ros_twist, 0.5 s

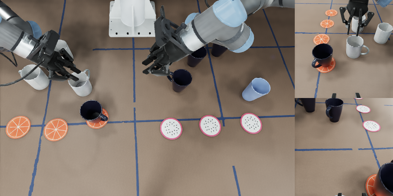R 445 -231 159, 16 63 -76, 99 -13 10, 34. L 482 39 259, 0 -64 -76, -100 1 0, 33. Camera 836 -5 808, -40 7 -92, 6 100 5

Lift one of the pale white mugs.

right_twist: {linear: {x: -0.228, y: -0.142, z: -0.009}, angular: {x: 0.02, y: 0.09, z: -0.06}}
right_gripper: {position: 0.034}
left_twist: {linear: {x: 0.000, y: 0.000, z: 0.000}, angular: {x: 0.00, y: 0.00, z: 0.00}}
left_gripper: {position: 0.034}
